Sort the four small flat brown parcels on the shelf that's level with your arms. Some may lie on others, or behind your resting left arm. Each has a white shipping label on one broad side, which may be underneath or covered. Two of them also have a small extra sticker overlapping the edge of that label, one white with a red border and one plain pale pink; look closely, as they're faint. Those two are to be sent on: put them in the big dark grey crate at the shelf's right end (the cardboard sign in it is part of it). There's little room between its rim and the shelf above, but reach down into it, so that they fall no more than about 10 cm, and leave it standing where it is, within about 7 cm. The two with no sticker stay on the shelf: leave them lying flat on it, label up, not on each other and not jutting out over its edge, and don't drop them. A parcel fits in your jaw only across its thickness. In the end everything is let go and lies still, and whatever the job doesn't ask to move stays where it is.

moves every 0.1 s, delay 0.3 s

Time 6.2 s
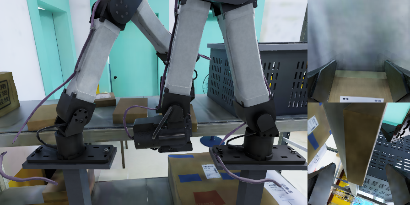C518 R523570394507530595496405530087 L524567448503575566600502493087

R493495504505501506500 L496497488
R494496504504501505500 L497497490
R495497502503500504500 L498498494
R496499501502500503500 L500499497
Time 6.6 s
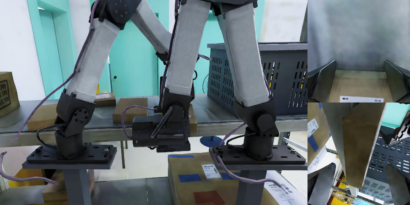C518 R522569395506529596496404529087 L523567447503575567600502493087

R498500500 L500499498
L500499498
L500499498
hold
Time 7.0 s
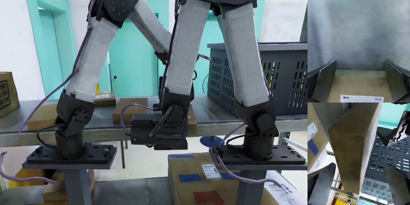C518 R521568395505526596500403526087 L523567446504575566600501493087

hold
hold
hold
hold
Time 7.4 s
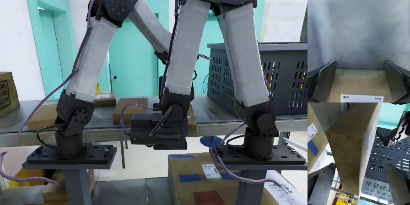C518 R521568396505526597501403526087 L523567445504575566600501493087

R500495500499500499460 L501485504
R500488500499500499460 L502471508
R500482500499500499460 L492452518498500500500
R500477500499500499460 L483437527496498500500
R501477502499500498460 L460446538492496500500
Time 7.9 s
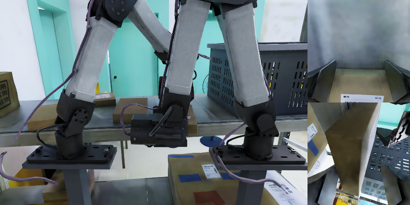C518 R521568396505526597501403526059 L522566445504576565600502492087

R502479503499500497470 L439465542487495502500
R502483504499500497471 L424492537482497503500
R502486504499500497472 L423508531479499503500
R503477503499500496472 L429520525479502502500
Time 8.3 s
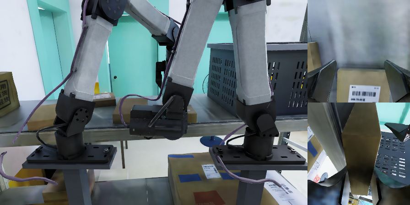C518 R520562396504525597503403525029 L517550453503579561600499496087

R503467502498500496490 L435529522478504502500
R502450506498500496490 L448531515481505501500
R502439511498500496490 L459527512485505501500
R504448514498499494490 L479519506490506500500
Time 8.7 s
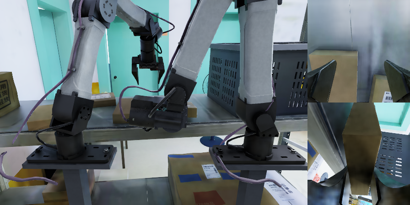C518 R520558397505525597504403525029 L491547464499588547600499504087

R505462515498498492490 L493513506495505500500
R503482510498498490490 L500510506497504500500
R499492505498497493490 L500510508498503500500
R495496502498497497490 L500509509
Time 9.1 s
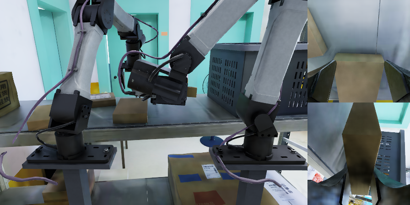C518 R520541400505524597508403524029 L477552466498594534600500504087

R495497501 L500510509
R496498501498498502490 L499510506
R496498501499499503490 L499507504
R496498500499499503490 L499501504
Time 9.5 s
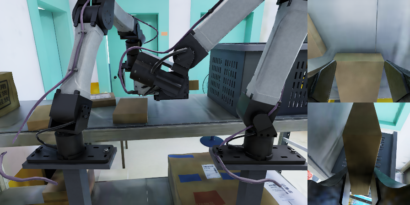C518 R522538402507525597498403525029 L478552467500594533600500501087

R498498500499500503490 L498499504
R498498500 L498499502
R498498500 L498500501
R499497501
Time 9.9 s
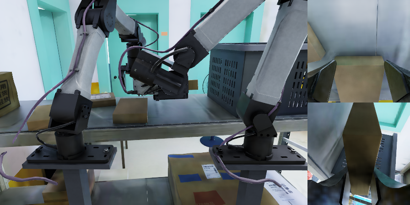C518 R521538402506526596498403526029 L478555467500595532600500500087

R500498500
hold
hold
hold
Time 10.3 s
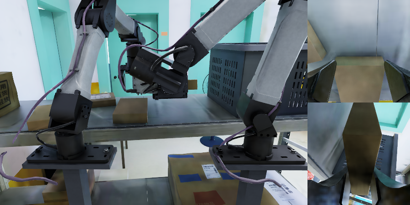C518 R521538402505526596499404526029 L477555468500595532600500500087

hold
hold
R503488505501500500490 L500511500
R506475510502501500490 L500521500
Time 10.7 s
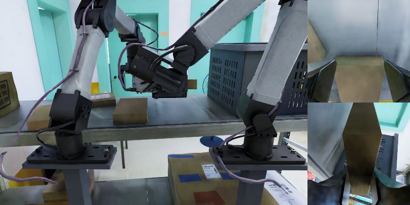C518 R520538402505526596501404526029 L477555468500595532600500500087

R511455519505501501490 L500529500
R512440524506500501490 L499534499
R512431527508499502490 L500530501
R510427529509497501490 L500525502
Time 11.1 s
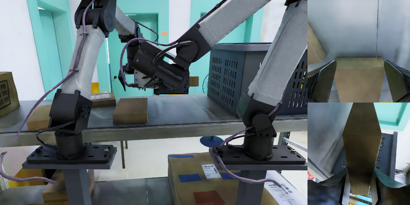C518 R522534404506526596503403526029 L477556468500595532600500500087

R512428530511497500490 L501517499
R515428531513496499490 L501512494
R523430532515499498490 L501508490
R530430533517502498490 L502502488
